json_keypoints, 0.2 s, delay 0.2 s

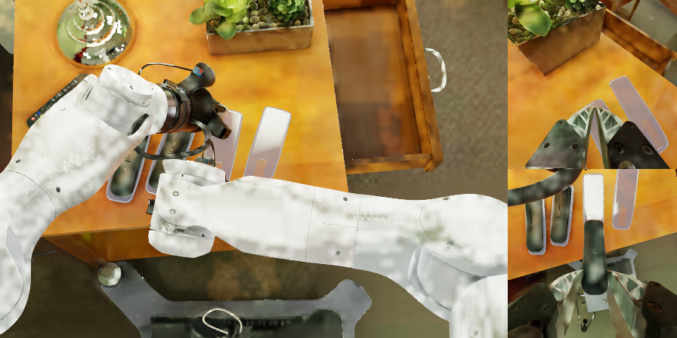R 349 75 106, 16 2 -99, -21 -98 -5, 42. L 566 44 49, 32 -47 -82, -68 -72 14, 2. Camera 142 -6 1099, 29 -1 -96, -2 -100 0
{"right": {"points": [329.7, 73.0, 224.1, 355.2, 105.6, 107.3, 342.1, 45.1, 104.0]}, "left": {"points": [527.0, 100.2, 147.3, 558.3, 36.3, 50.1, 573.3, 52.0, 47.0]}}

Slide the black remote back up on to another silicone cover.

{"right": {"points": [331.3, 78.3, 208.4, 353.7, 86.4, 90.4, 349.6, 66.8, 90.0]}, "left": {"points": [525.8, 101.7, 118.7, 557.1, 38.3, 21.1, 571.6, 54.0, 17.9]}}
